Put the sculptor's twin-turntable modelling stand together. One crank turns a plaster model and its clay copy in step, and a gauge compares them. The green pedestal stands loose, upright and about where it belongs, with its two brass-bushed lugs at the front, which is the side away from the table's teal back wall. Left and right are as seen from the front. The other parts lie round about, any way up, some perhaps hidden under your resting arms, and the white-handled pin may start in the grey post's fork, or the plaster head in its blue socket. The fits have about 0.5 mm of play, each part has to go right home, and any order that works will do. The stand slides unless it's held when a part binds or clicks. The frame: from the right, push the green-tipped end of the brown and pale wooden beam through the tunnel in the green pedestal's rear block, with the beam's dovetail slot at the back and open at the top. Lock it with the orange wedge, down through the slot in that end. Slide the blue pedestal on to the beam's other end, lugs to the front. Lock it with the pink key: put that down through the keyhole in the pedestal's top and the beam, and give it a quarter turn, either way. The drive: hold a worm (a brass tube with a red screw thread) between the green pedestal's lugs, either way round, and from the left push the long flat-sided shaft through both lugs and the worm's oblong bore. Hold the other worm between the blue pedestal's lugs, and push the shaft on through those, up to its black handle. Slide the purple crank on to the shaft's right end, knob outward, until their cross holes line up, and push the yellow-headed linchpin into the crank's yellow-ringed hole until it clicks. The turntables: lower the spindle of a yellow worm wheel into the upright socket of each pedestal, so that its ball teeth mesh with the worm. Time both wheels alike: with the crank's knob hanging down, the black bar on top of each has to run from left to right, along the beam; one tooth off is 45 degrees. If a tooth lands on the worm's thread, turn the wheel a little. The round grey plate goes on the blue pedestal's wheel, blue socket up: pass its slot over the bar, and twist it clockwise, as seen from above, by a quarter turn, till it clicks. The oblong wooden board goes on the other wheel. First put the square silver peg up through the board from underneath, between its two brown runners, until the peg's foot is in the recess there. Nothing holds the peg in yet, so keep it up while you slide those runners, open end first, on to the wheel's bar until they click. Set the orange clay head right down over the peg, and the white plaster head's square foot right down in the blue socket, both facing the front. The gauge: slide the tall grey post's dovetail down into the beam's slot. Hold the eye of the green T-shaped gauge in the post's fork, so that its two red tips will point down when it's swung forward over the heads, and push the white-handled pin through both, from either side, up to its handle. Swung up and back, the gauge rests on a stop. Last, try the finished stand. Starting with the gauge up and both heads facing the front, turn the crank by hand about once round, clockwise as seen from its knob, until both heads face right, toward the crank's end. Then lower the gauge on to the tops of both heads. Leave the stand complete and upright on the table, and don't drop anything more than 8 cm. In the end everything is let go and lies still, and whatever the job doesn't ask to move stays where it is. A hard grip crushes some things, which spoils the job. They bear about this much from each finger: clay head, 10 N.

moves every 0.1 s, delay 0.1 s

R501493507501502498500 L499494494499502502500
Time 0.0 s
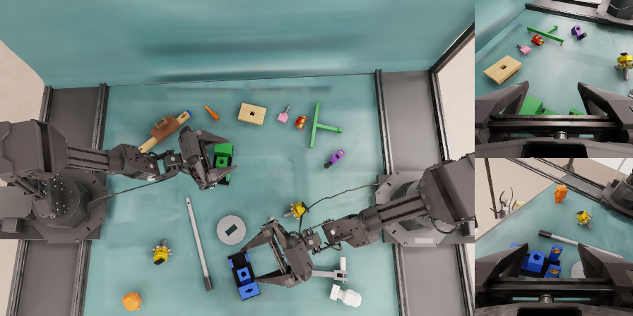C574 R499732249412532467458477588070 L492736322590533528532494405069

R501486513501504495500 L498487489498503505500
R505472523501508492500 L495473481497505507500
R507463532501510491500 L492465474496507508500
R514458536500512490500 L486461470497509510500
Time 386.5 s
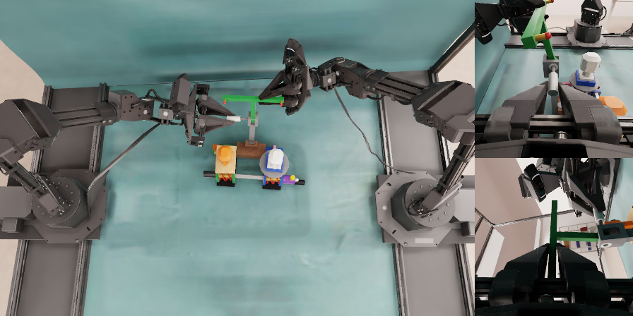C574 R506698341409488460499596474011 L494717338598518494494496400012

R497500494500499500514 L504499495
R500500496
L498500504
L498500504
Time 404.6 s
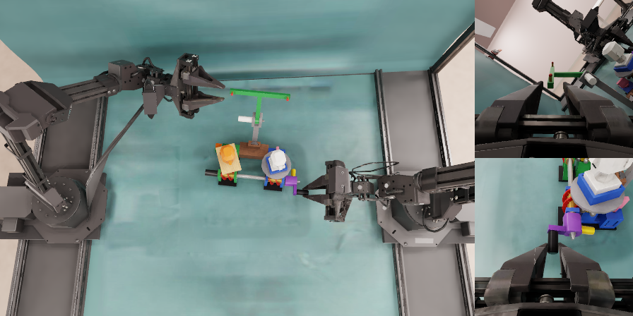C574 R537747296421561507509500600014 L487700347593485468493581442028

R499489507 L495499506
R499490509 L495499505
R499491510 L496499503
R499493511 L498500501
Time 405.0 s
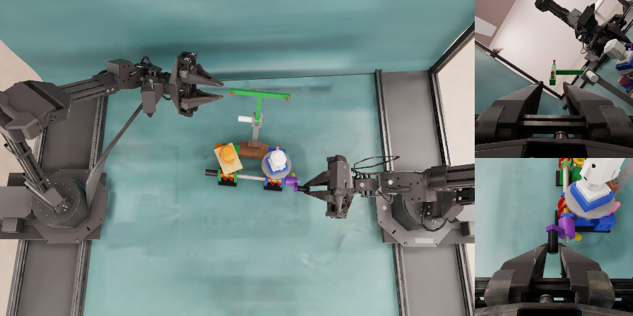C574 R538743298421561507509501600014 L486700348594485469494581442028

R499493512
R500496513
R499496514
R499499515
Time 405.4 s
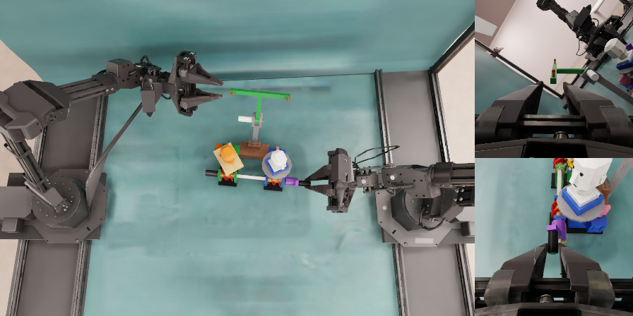C574 R538741302421561506508501600014 L486699349594485469494581442028

R499500516
R500503516
R499505515
R499507514
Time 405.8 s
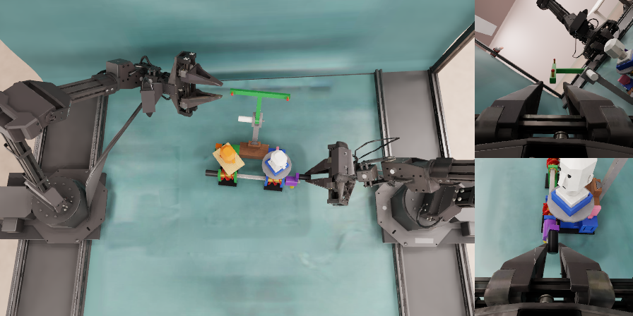C574 R538741306421561506508500600014 L486700349594485469494581442028

R499508513
R499510512
R499511511
R499512508
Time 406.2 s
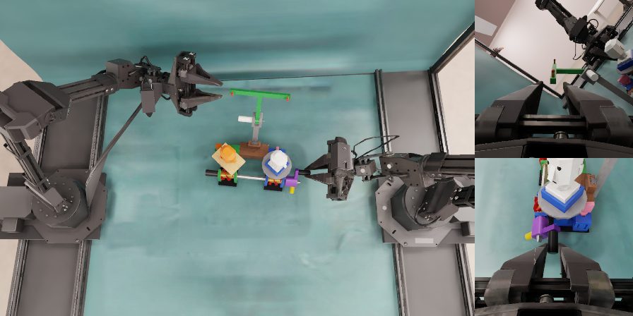C574 R539744310421561506508500600014 L486700349594485469494581442028

R499513507
R499513504
R499514502
R500514500
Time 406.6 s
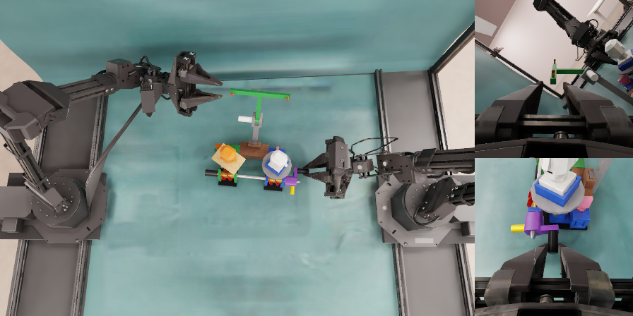C574 R538748311421561507508499600014 L486699348594485469494581442028

R500514497
R500513495
R500513493
R500511491
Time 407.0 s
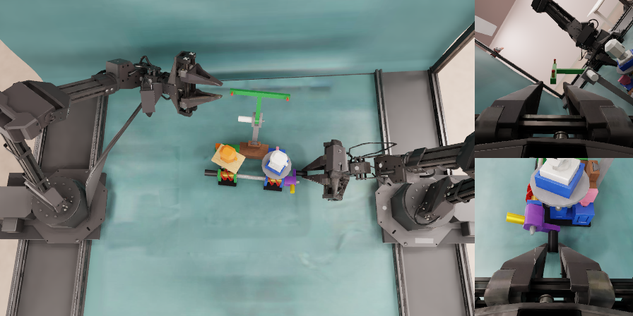C574 R538752310421561507508499600014 L486699348594485469494581442028

R501511489
R501509488
R501508486
R500505486
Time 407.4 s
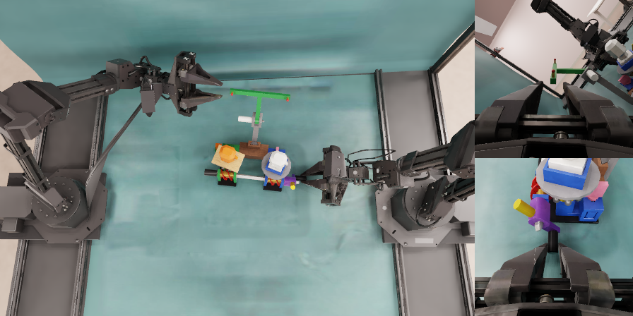C574 R538755307421561508510500600014 L486699348594485469494581442028

R500503484
R501501485
R500500487
R500499491
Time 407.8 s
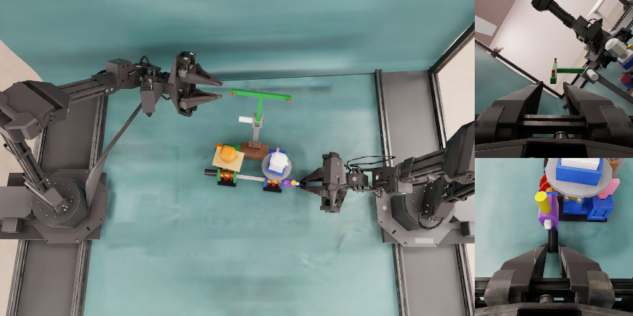C574 R537756303421561508510501599014 L486699348594485469494581442028

R500499495
R501499498
hold
hold
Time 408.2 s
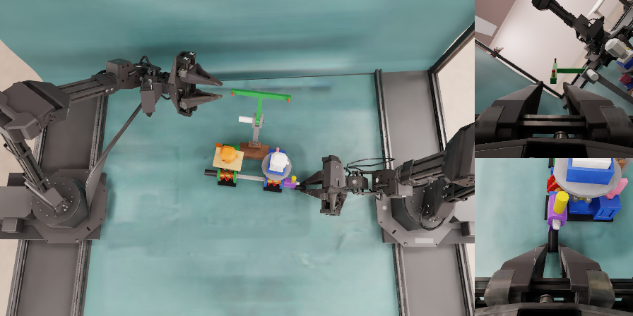C574 R537756302421561507510501600014 L486699348594485469494581442028

R501498497
R501498495
R500498495
R499498496
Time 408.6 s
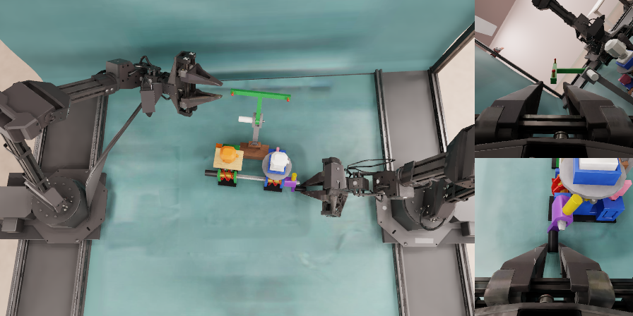C574 R537755300421561506508500600014 L486699349594485469494581442028

R500499498
hold
R500500500500500500518 L513501501500501500500
R500501501500500500518 L526501501500503501500
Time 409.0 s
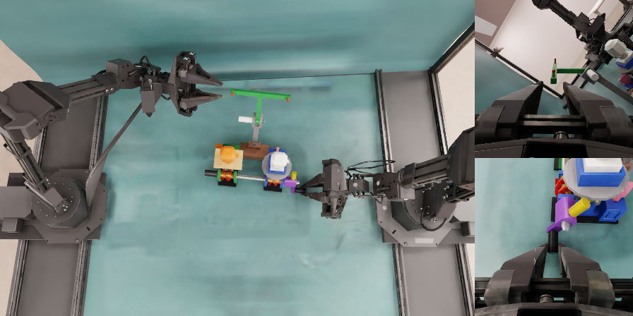C574 R537755299421561506508500600015 L486699349594485469494581442028

R500501501500500500515 L532503499499504501500
L534505496498504501500
R505496500 L523505496498503501491
R509490500 L512504498499501501491
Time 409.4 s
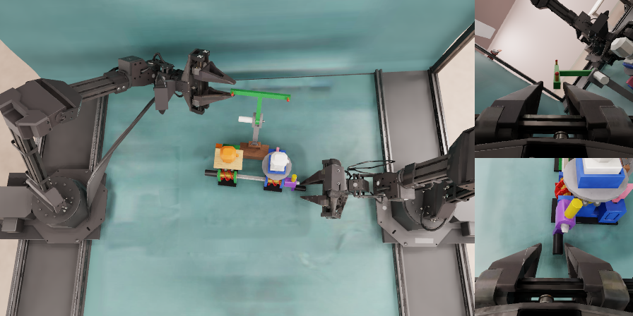C574 R537754299421560506508500600031 L494699349593485467493582443026

R513484500 L506504499499501501495
R515483500 L504503500
R515485500 L504503499
R511492500 L504504499
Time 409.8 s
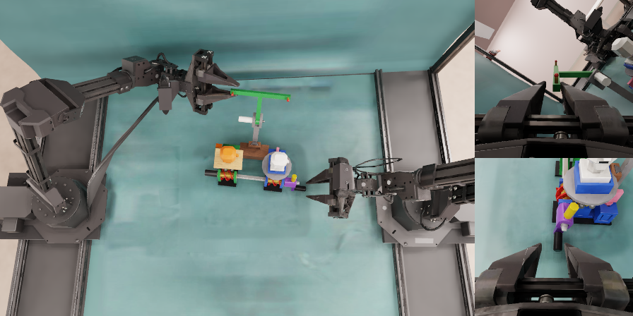C574 R541748299420560506507500600031 L495699349593485466492582443020

R508494501 L503503498499501500480
R508495501 L503502498499501500480
R508495501 L501500499500500500491
R508496501 L500500500500500500491
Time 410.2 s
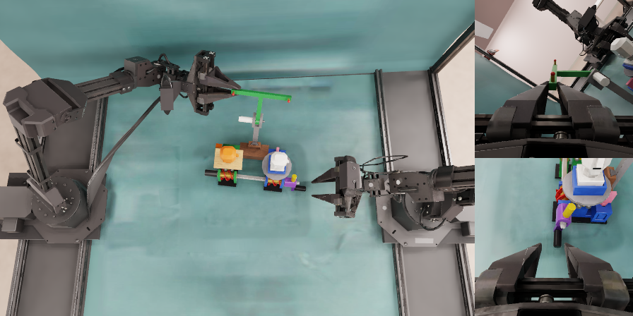C574 R543745298420560506507500600031 L496700349593485466492581442010

R507496501 L500499500500500500491
R507496501
R506496501
R505498501
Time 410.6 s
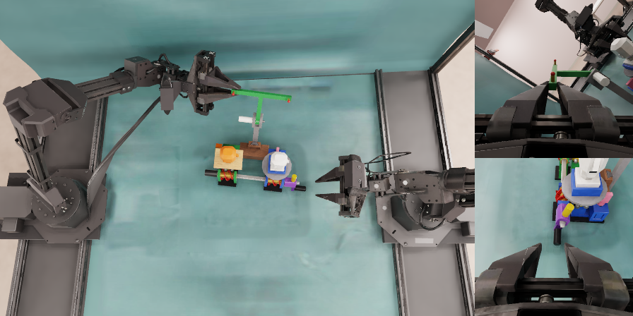C574 R545742298420560506507500600031 L496700349593485466491581442010

R503501501
R502503501
R501503501
R501503501
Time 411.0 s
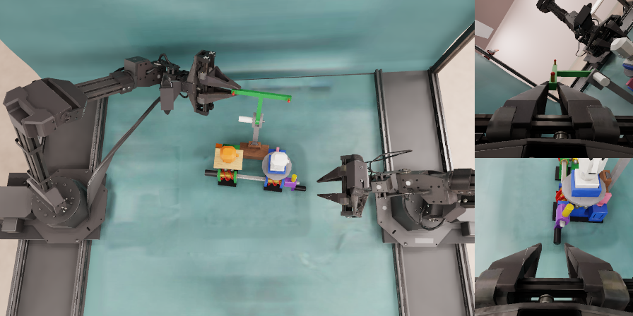C574 R546741298420560506507499600031 L496700349593485466491581442010

R501503501
R501503501
hold
hold
hold
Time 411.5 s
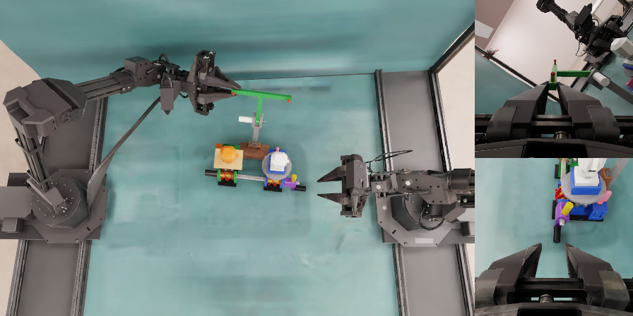C574 R546742298421561506508500600031 L496700349593486466491581442010

hold
hold
L500498497505500499491
L500496494511500498491
L499494489518500498491
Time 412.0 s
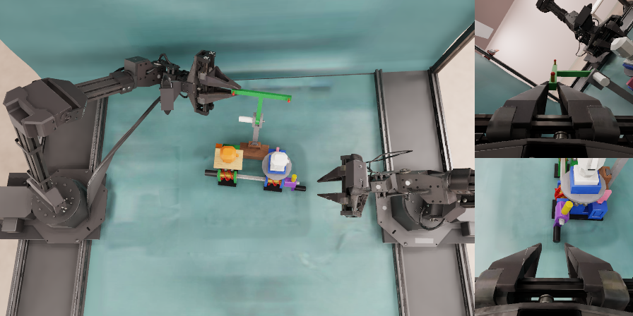C574 R546742298421561506508500600031 L496700348593486466492582444010

L499492486522500498491
L498493483524500497491
L498494482523500497491
L497496482523500497491
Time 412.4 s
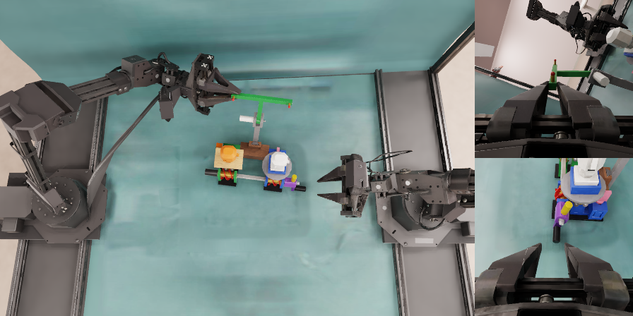C574 R546742298421561506508500600031 L496698344592492462495594467010

L497497482523500497491
L497498482523500498491
L497499481523500498491
L497500481523500498491
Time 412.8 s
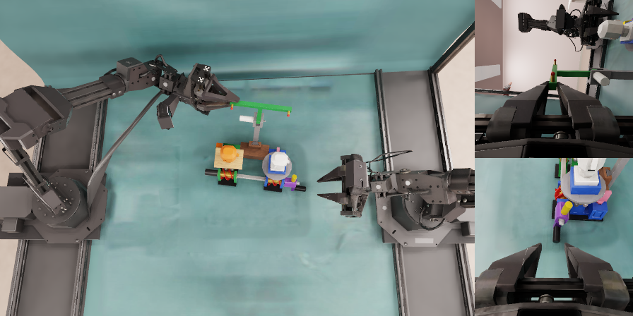C574 R546742298421561506508500600031 L495697338592500461499600500010

L497502481522500497491
L497503481522500497491
L497504481522500497491
L497505482523500498491
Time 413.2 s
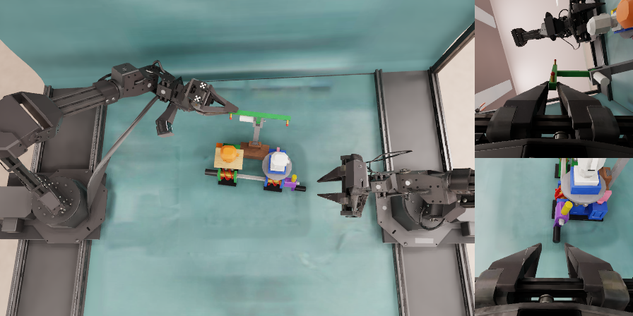C574 R546742298421561506508500600031 L495697333592507462503597524009

L497506482523500498491
L497507483522500498491
L497508485522500497491
L496510485522500497491
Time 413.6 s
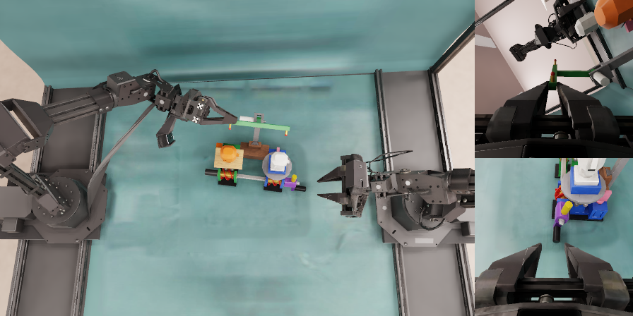C574 R546742298421561506508500600031 L494700328592514465507586551009

L497510485522500497491
L497511486522500498491
L497512487522500498491
L497513489522499498491
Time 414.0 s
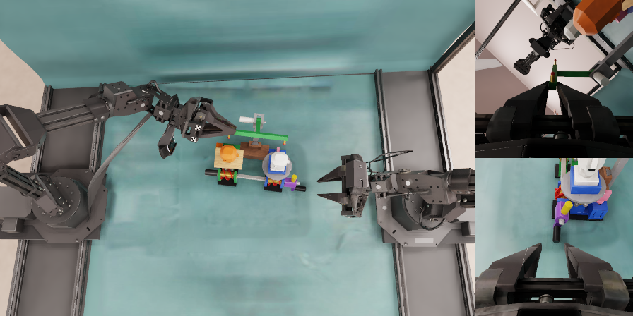C574 R546742298421561506508500600031 L493704323593521469511564576009

L497514489522499497491
L497514491522500497491
L498514492522500497491
L498514494520499498491
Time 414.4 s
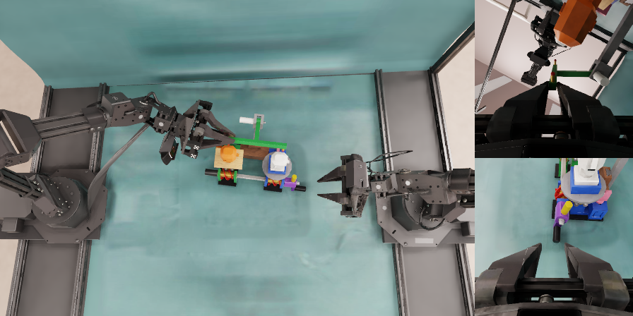C574 R546742298421561506508500600031 L493708320594524475513543589009

L498513494517499498491
L497511495514500499491
L497510496513500499491
L497510497513500499491
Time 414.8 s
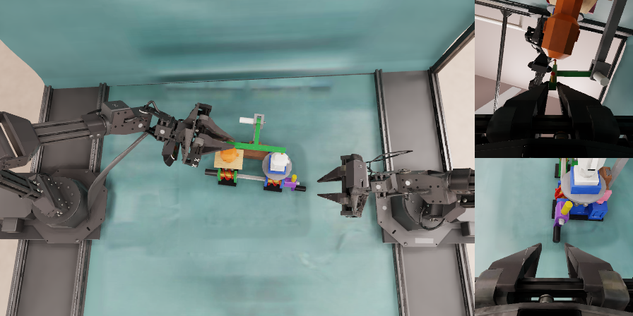C574 R546742298421561506508500600031 L493712319594527481514522596009

L498509497510500499491
L498508497508500499491
L498508498508500499491
L498507498505500500491
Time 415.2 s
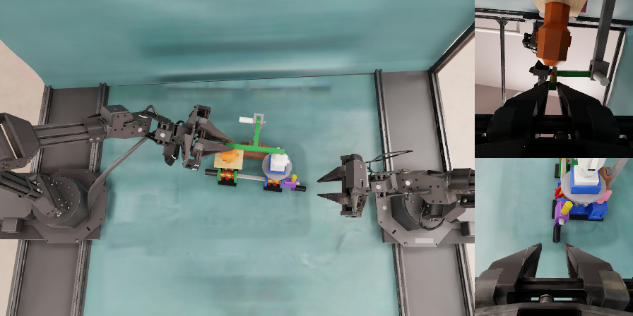C574 R546742298421561506508500600031 L492714318595527484514508599009

L499506498
L498505498
L498505498
L498505498
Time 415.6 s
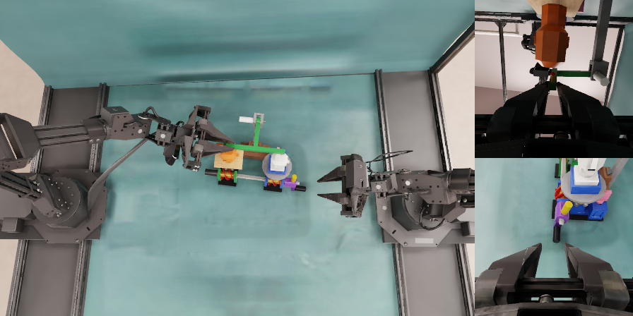C574 R546742298421561506508500600031 L493714318595527485513507599009

L498505498
L498504498
L499503499
L500502499
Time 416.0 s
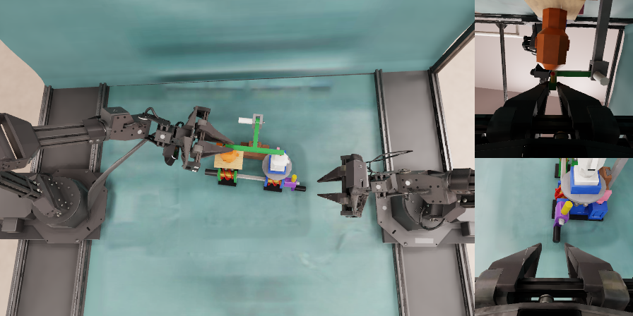C574 R546742298421561506508500600031 L492715318595527485514506599009

hold
hold
hold
hold
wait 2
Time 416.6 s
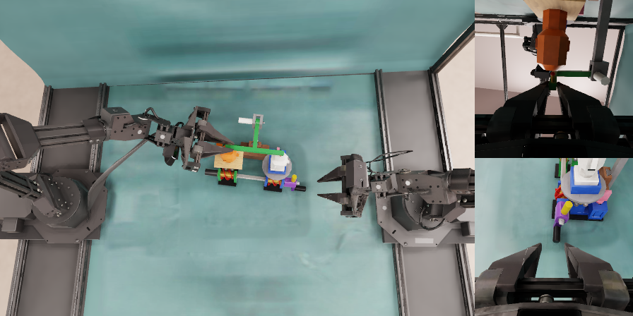C574 R546742298421561506508500600031 L492715318595527485514506599009

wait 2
L500501500
L500503499
L500503499
L499502499
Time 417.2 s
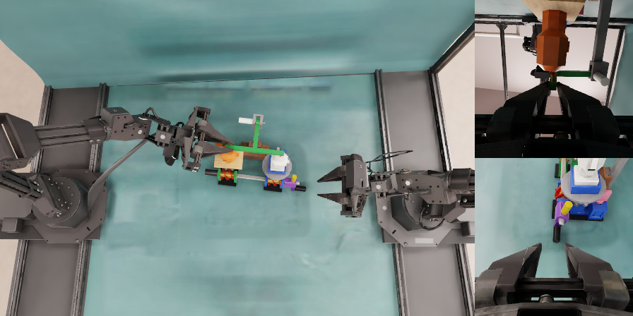C574 R546742298421561506508500600031 L492715318595527485514506599009

L499502499500500500519
L499502499500500500519
L500501499500500500515
hold
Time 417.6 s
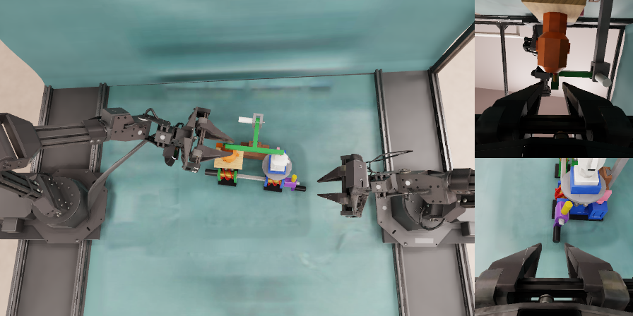C574 R546742298421561506508500600031 L492716318595527485514506599026

hold
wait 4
L493498501
L486496502
L480491504
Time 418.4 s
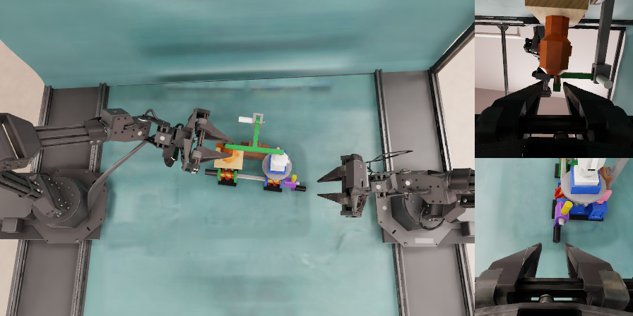C574 R546742298421561506508500600031 L491717317595528484515506599027

L478488507
L480488507
L487491505
L489493505
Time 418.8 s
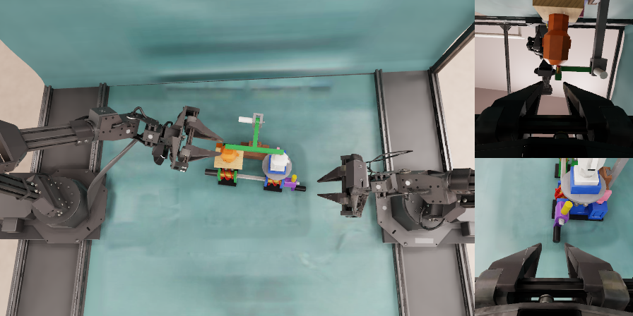C574 R546742298421561506508500600031 L485714318595528484515506599027

L489493504
L489492504
L490493505
L491494505
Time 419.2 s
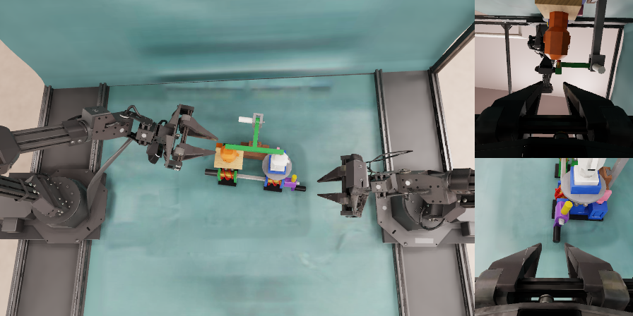C574 R546742298421561506508500600031 L482713318595528484515506599027

L490494505
L491494504
L494495505
L496496504
